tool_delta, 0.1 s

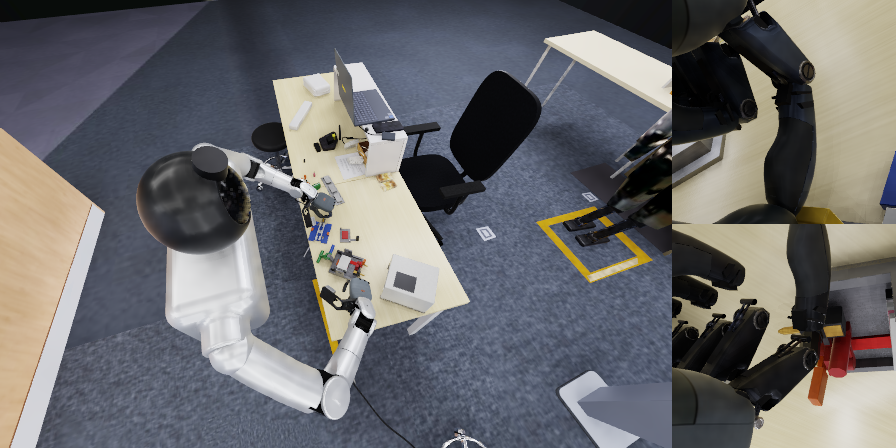R 34 1010 334, -34 94 2, 6 0 100, 37, tips 22 90 50, 6 151 132, -22 87 78, -43 102 82, -63 120 75. L -59 1058 747, 0 100 1, -98 0 21, 0, tips 21 -62 66, 12 -118 126, -18 -101 59, -38 -117 63, -56 -130 67. Camera 1081, 0 83 56, 100 0 0

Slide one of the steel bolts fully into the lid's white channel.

R500500500500500500503t500500500i500500500 L506501501500500500500
